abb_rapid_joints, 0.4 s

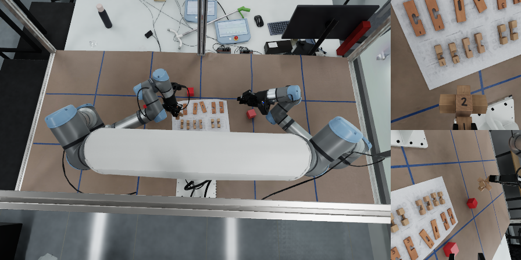R joints 56 -82 112 -17 138 -64, 413 -244 368, 12 81 -58, 27 53 80, 31. L joints -43 -127 -116 -63 -141 -41, 348 143 286, -34 -19 -92, -23 -93 28, 18. Camera -181 -4 1635, 30 1 -95, 3 -100 -1
T_ROB_R: MoveAbsJ [55.8,-81.9,112.0,-16.5,137.6,-63.8], vmax, fine, tool0;
T_ROB_R: g_MoveTo 30.7;
T_ROB_L: MoveAbsJ [-43.1,-126.9,-116.3,-63.4,-141.5,-41.1], vmax, fine, tool0;
T_ROB_L: g_MoveTo 18.2;

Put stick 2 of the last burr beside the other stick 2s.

T_ROB_R: MoveAbsJ [52.1,-80.1,110.1,-14.9,132.9,-53.2], vmax, fine, tool0;
T_ROB_R: g_MoveTo 30.0;
T_ROB_L: g_MoveTo 0.3;
